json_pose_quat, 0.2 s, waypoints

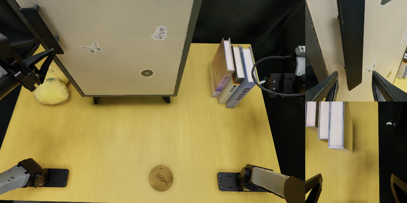R 274 -440 313, 47 2 -88, 1 -100 -2, 98. L 262 223 492, 83 -56 -7, -56 -83 0, 50. Camera -29 -41 855, 41 1 -91, 2 -100 0
{"right": {"position": [0.274, -0.440, 0.313], "rotation": [0.009, -0.971, -0.003, -0.240], "gripper": 0.098}, "left": {"position": [0.262, 0.223, 0.492], "rotation": [0.199, 0.699, -0.213, 0.653], "gripper": 0.050}}

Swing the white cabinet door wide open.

{"left": {"position": [0.281, 0.207, 0.511], "rotation": [0.202, 0.682, -0.211, 0.670], "gripper": 0.049}}
